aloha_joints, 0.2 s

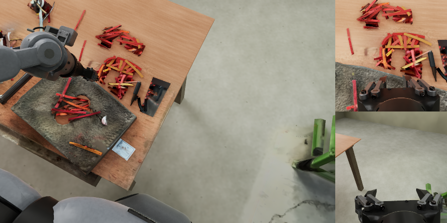R joints -131 49 110 123 51 -35 -54, 304 -446 245, 75 30 -58, 39 -92 3, 90. L joints 80 16 -30 -115 -137 37 -37, 416 387 104, 31 -2 -95, 9 -99 5, 35. Camera 129 -37 962, 31 16 -94, 44 -90 0
[1.397, 0.276, -0.522, -2.014, -2.384, 0.647, -0.651, 0.39, -2.294, 0.854, 1.912, 2.138, 0.889, -0.610, -0.939, 1.00]

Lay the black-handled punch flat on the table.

[1.784, 0.594, -0.847, -2.035, -2.677, 0.364, -0.734, 0.39, -2.294, 0.854, 1.912, 2.138, 0.889, -0.610, -0.939, 1.00]
